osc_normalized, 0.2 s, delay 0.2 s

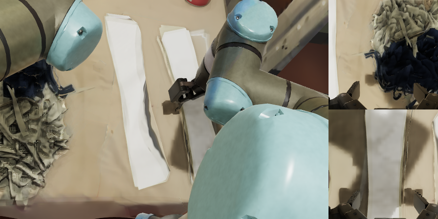R 379 -309 30, -1 0 -100, -10 99 0, 88. L 460 22 168, 0 0 -100, -10 99 0, 87. Camera 3 2 858, 39 -25 -89, -10 -97 23

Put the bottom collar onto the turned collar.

[-0.002, -0.001, -0.025, 0.000, 0.000, 0.000, -1.00, 0.000, 0.000, 0.000, 0.000, 0.000, 0.000, -1.00]
